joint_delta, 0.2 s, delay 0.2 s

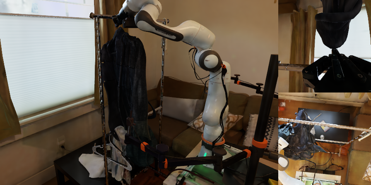R joints 3 2 31 -61 -46 108 45, 604 210 1140, 86 -23 -46, 26 96 0, 5. Camera -302 1075 1098, 61 -73 -31, -77 -64 0

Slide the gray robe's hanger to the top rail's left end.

R502505501506502494499540
